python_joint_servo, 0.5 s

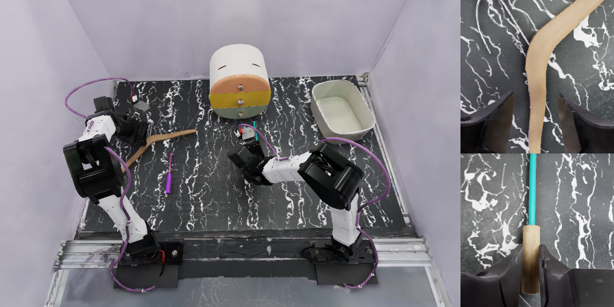R joints 51 112 58 3 47 17, 351 -58 25, 84 -13 -53, 9 -92 37, 17. L joints 19 109 76 -34 26 45, 409 393 61, 48 -30 -83, -52 -85 1, 48. Camera -178 25 951, 50 2 -86, 0 -100 -3
right.servo_j([0.885, 1.963, 1.015, 0.058, 0.818, 0.294])
right.gripper.move(0.017)
left.servo_j([0.332, 1.896, 1.335, -0.602, 0.447, 0.784])
left.gripper.move(0.048)

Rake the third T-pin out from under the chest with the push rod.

right.servo_j([0.752, 2.104, 1.224, 0.083, 0.697, 0.157])
right.gripper.move(0.000)
left.gripper.move(0.049)
